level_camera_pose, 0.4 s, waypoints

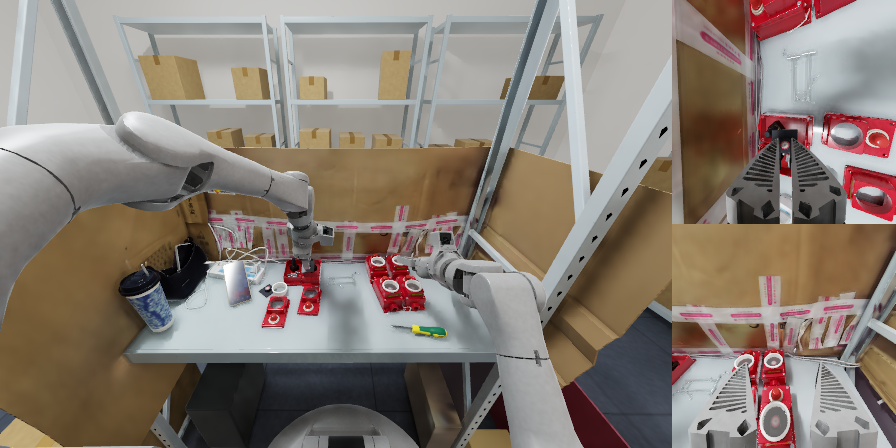R 274 472 618, 0 50 87, 100 0 0, 119. L -106 542 676, -3 93 37, 2 37 -93, 17. Base. Camera 618, 0 48 88, 100 0 0
R568618404500550587600500500119 L474636419497593537502537407017 B500500500

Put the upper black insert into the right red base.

L476636419497593537500537407003 B500500499
